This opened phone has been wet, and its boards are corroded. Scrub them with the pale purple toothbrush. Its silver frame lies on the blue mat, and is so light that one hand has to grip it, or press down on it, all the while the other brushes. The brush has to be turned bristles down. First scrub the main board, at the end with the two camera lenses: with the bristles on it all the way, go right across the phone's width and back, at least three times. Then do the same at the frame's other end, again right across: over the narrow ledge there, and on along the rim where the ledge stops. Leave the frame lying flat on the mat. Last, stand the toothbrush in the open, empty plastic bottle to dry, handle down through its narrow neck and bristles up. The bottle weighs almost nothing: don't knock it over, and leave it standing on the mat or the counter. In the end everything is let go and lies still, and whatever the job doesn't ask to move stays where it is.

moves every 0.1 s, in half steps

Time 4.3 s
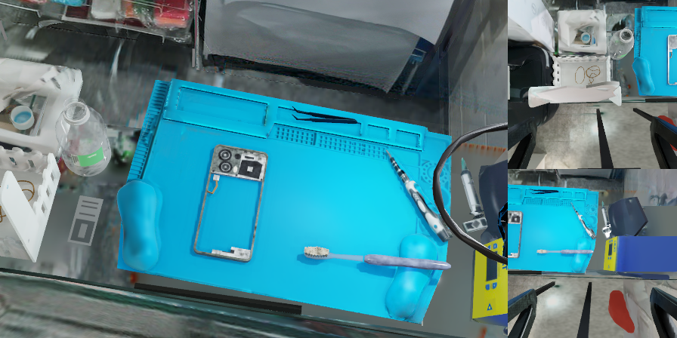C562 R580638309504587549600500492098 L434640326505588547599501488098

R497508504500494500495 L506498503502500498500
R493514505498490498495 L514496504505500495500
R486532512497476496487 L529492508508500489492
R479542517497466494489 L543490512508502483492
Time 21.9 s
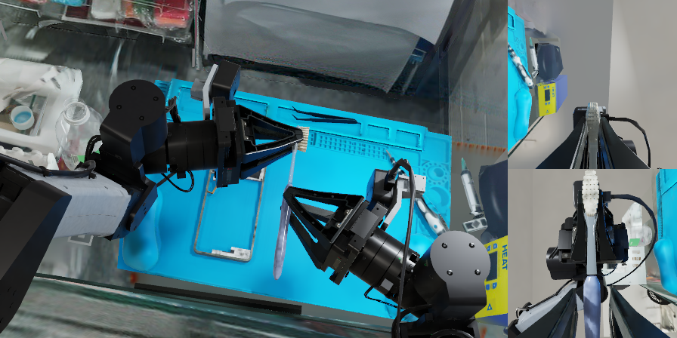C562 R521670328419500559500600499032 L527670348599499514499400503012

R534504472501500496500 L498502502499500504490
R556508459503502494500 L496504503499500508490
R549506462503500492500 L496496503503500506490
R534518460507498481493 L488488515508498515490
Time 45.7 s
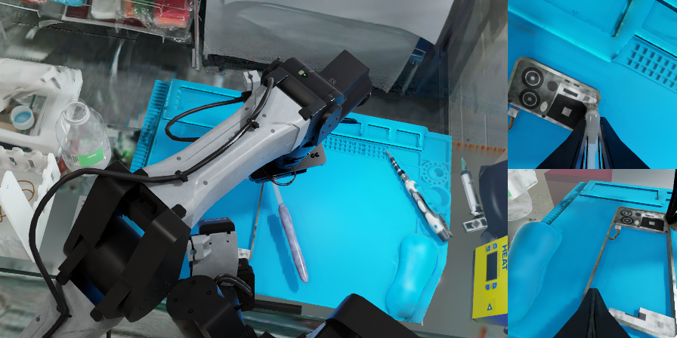C562 R500712331482544588598501519000 L522710360490596525595502531012

R507516493495498495500 L497506496494502497490
R507516493495498495500 L500500500500500500490
R507516493495498495500
R507516493495498495500
R507516491495498495500
R507516491495498495500
R507518491495498495500
R507516493495498495500
R507516493495498495500
R507516493495498495500
R507516493495498495500
R507516493495498495500
R507516491495498495500
R505504493495498495500 L498494502
R505490493495498495500 L498490502
R506458483495498495500 L499470504
R507426475496498499500 L497450506501502496490
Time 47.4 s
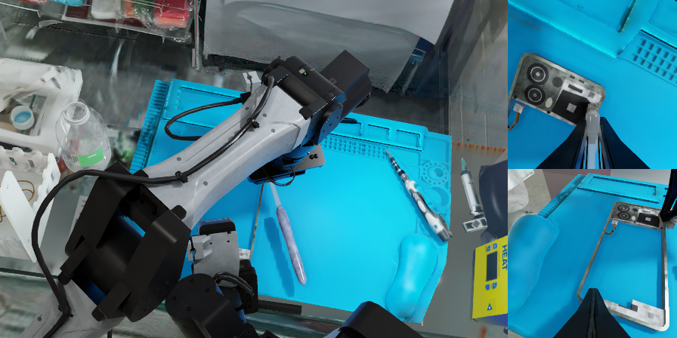C562 R502712328484550585598496520000 L521710358488597523595505531012

R510402471497498510500 L492442511505508493490
R509378481499500524500 L488438517510514489490
R503372492504500531500 L480434513512516489490
R512380502495500538500 L462434513512524487490
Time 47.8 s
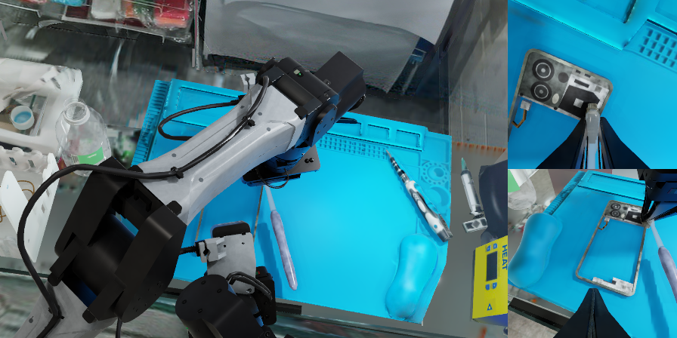C562 R506702322482558580598500522000 L519710357490597522597504525012

R527392510486500541500 L450438513514532484490
R530400530480502546500 L439440506512540485490
R518402545481498552500 L436442499510544487490
R508420560481496552500 L445444491508548489490
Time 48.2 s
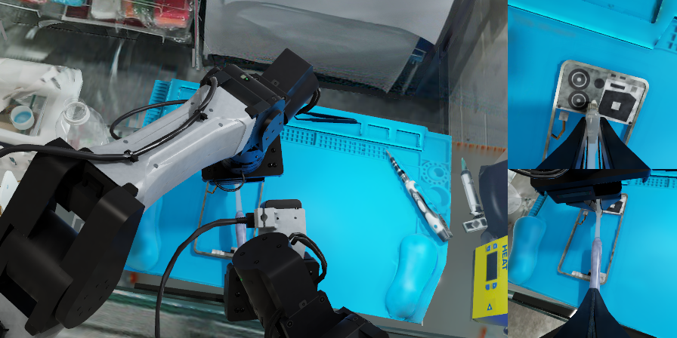C562 R516697323477570568597517515000 L509710356500597524600498510012

R506436561479492550500 L452442483508550489490
R499450568477490547500 L461438477508550489490
R496466574474490545500 L467436473510550489490
R491474580474490543500 L474438468511548491490
